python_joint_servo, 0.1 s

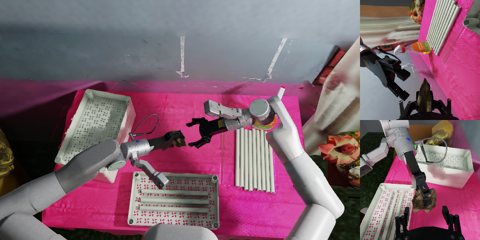R joints 75 38 -64 -76 46 24 73, 461 -16 298, -11 86 -51, 99 13 0, 69. L joints 86 118 -80 -114 2 -8 -18, 457 29 265, 44 -80 -41, -20 36 -91, 17. Camera 62 1 1177, 46 3 -89, 5 -100 0
right.servo_j([1.313, 0.667, -1.117, -1.332, 0.798, 0.413, 1.266])
right.gripper.move(0.069)
left.servo_j([1.502, 2.062, -1.403, -1.993, 0.036, -0.147, -0.322])
left.gripper.move(0.017)

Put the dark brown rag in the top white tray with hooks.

right.servo_j([1.315, 0.666, -1.115, -1.330, 0.801, 0.408, 1.268])
right.gripper.move(0.070)
left.gripper.move(0.000)
